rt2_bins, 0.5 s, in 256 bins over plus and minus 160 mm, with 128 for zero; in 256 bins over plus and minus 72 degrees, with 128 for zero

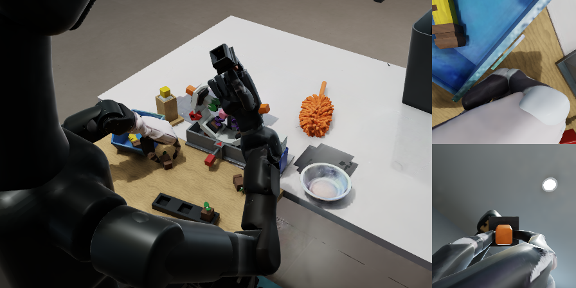R 399 -87 403, -43 -6 90, 65 68 36, 19, tips -14 91 166, -12 129 173, -20 99 121, -39 101 117, -57 106 111. L 429 142 14, -5 -9 -99, 83 -55 1, 36, tips 8 97 164, 7 154 176, 24 114 117, 31 107 108, 55 106 110. Camera -214 -485 834, 62 44 -65, 57 -82 -2

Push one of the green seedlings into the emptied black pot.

0 128 128 128 128 128 128 255 128 128 128 128 128 128 128 128 128 128 128 128 128 128 128 128 128 128 128 128 128 255 128 131 127 128 122 127 128 128 128 128 128 128 128 128 128
